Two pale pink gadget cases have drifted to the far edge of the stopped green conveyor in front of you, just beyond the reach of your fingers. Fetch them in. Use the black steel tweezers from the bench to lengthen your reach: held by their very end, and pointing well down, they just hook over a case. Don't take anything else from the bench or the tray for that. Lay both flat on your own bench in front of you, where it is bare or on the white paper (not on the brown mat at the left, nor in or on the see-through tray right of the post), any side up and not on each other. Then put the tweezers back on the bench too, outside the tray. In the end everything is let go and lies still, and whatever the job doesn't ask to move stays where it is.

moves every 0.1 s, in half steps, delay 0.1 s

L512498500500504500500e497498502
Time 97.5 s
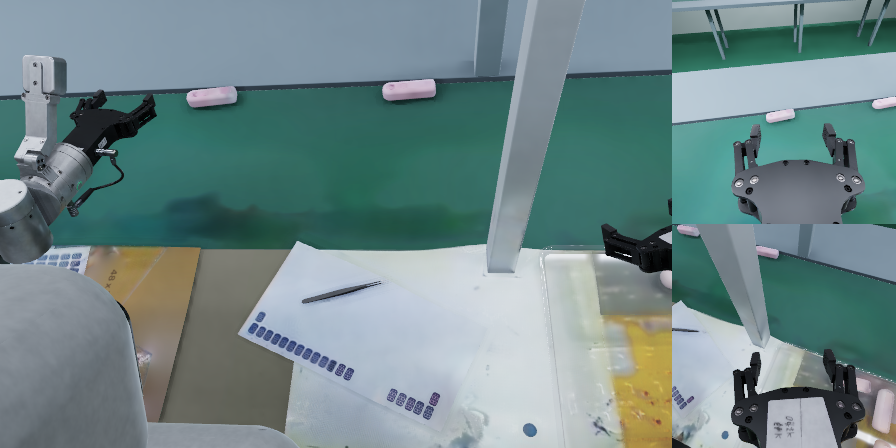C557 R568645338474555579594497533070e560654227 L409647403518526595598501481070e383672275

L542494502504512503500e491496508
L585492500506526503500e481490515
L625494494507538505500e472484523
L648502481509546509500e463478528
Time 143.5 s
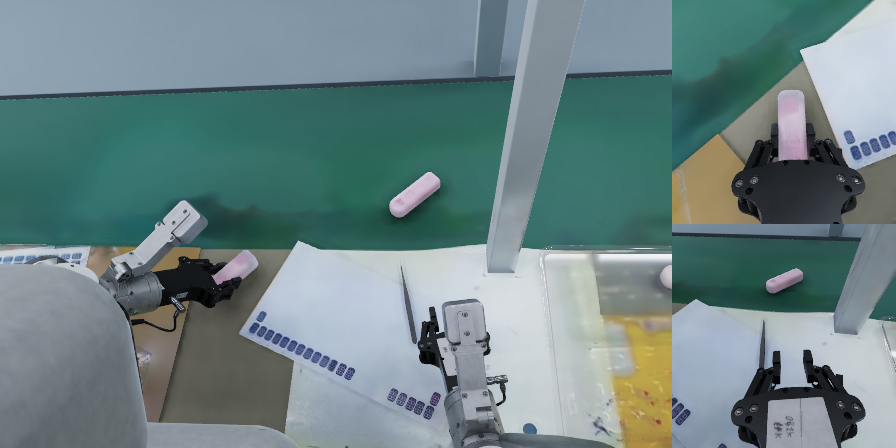C557 R517691335491537592599499510025e582619252 L437701358550571549569500428030e341639278

L508512486
L507502496
L507496501
L505496502
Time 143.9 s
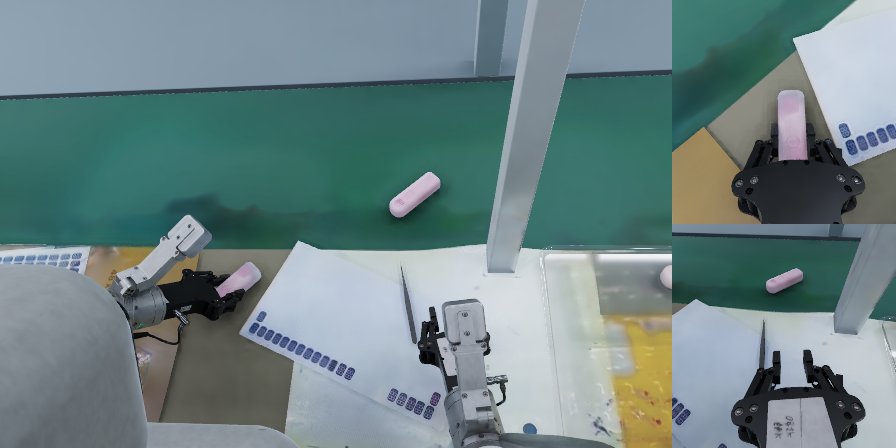C557 R517691335491537592599499510025e582619252 L437704355550571549570500428030e341640277

L505496502
L505496502
L505496502
L503496501
L501496502
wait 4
L500500500500500500522
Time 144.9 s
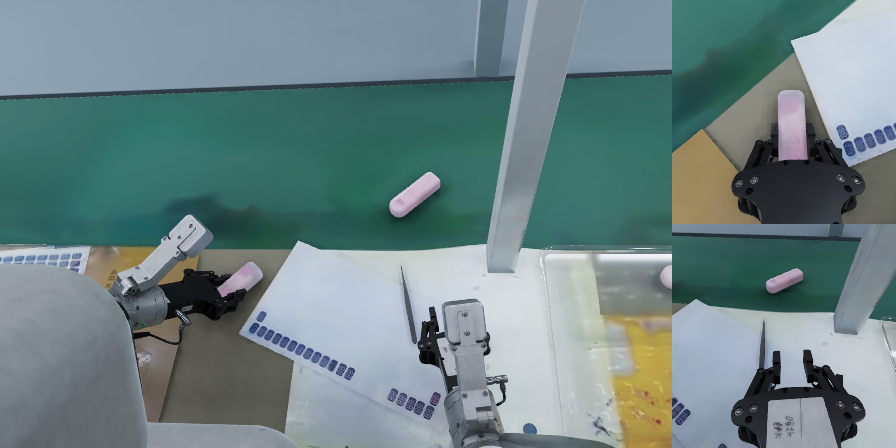C557 R517691335491537592599499510025e582619252 L438703355551571549569500428030e341640277

L500498500500500500522
L500488500500500500517
L498478501
L500464504
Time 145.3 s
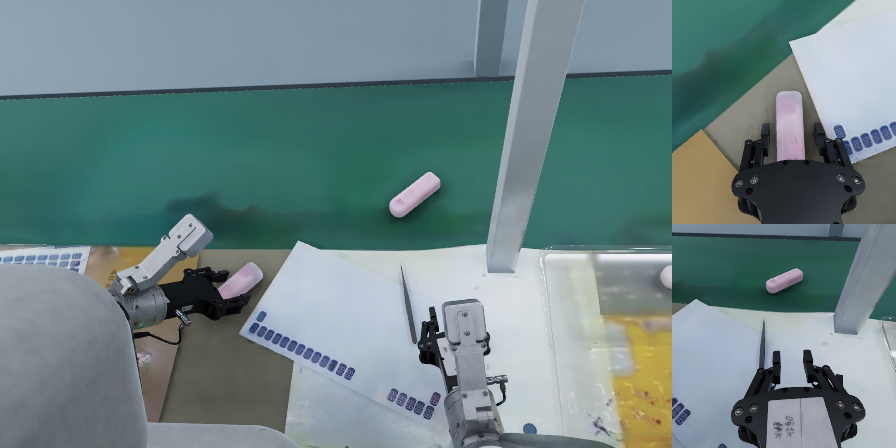C557 R517691335491537592599499510025e582619252 L438702354551571549569500428050e341639277

L503454505
L519458514502500499505
L531470522502500499505
L560484533500502500500
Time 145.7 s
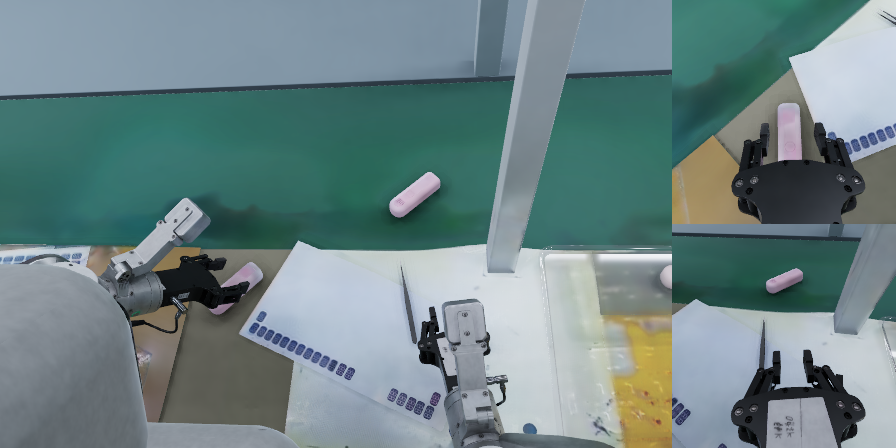C557 R517691335491537592599499510025e582619252 L440695356551571549569500428052e342640280

L577492544
L602494551501504497500
L611496555
L615498557500504500500
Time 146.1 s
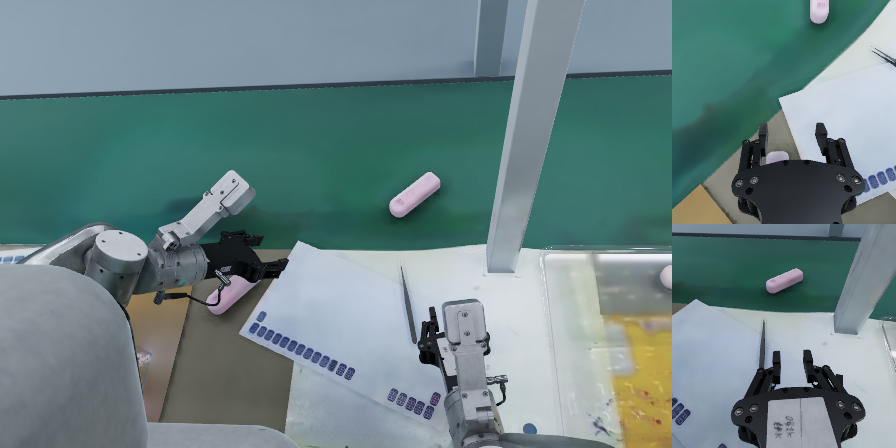C557 R517691335491537592599499510025e582619252 L457693365551571548568500427054e356649291

L616502559500506500500
L613506558e599494575
L610508557500504500500e598484569
L601508553
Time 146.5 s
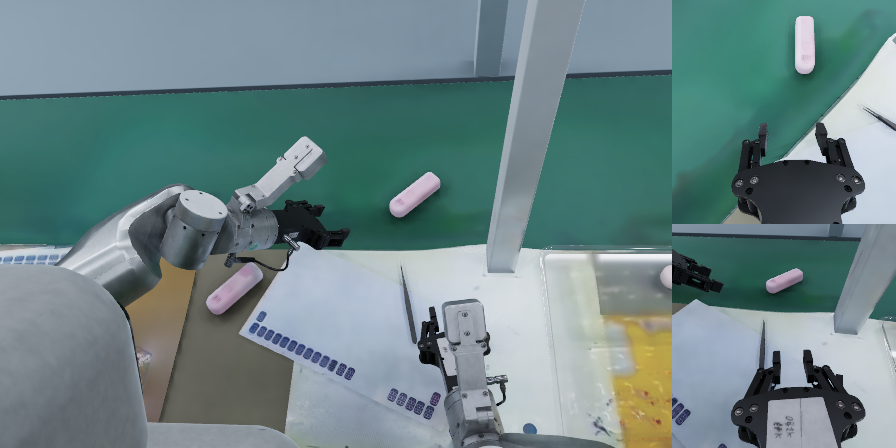C557 R517691335491537592599499510025e582619252 L480694377553571547566500425054e376652306

L592510549500504500500
L579510538
L566508536501502502500
L552508528
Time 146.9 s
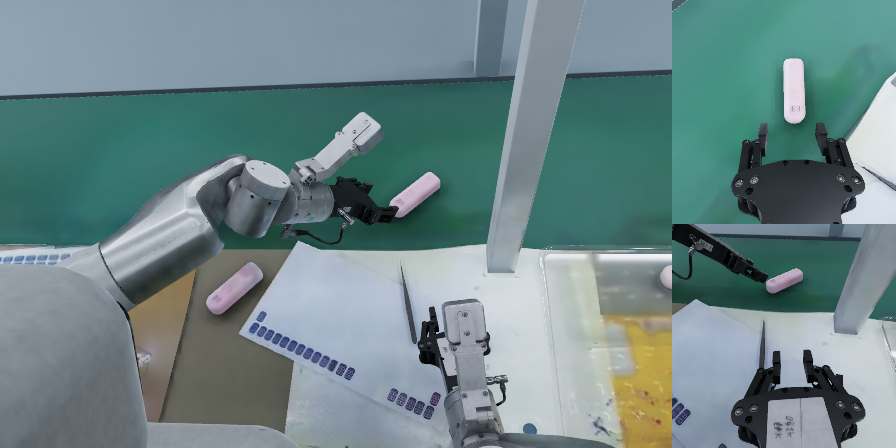C557 R517691335491537592599499510025e582619252 L497696386554571545564500423054e394648314

L542506522
L527506515
L518502508500502500500
L506502503
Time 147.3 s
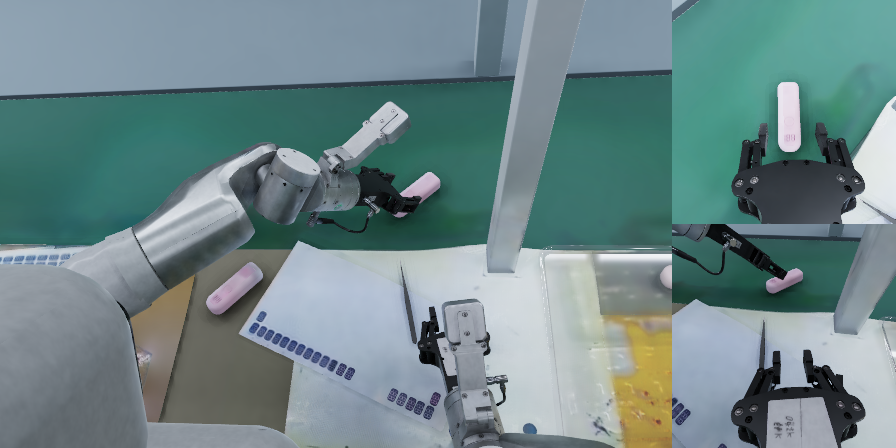C557 R517691335491537592599499510025e582619252 L505697390554571545564500423054e402645317

hold
hold
hold
L506514503501500502496
L512528509
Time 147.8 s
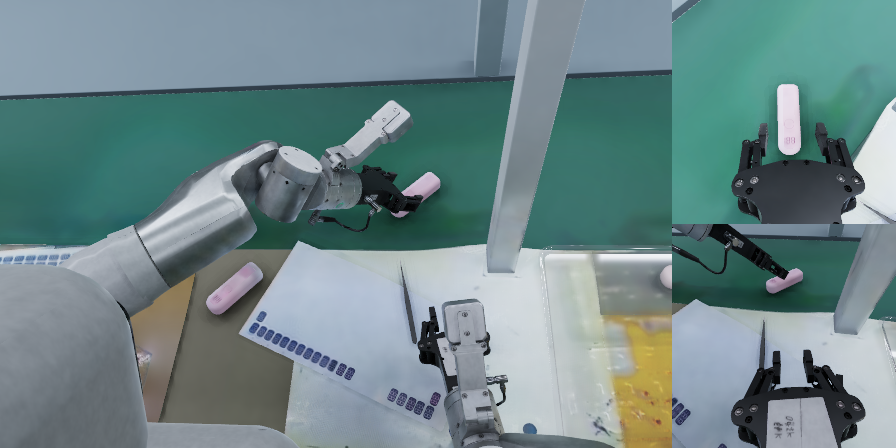C557 R517691335491537592599499510025e582619252 L505697391554571545564500423054e404645317

L519542513
L520548519
L514538513
L508524509
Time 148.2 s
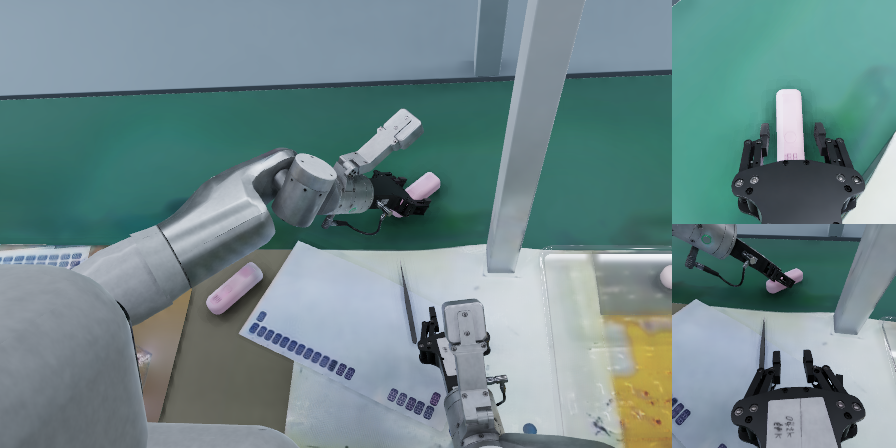C557 R517691335491537592599499510025e582619252 L509705394554571545563501423051e410644317

L503510505498502501464
L501504502498502501463
L498500501501500502475
L499502498501500502486
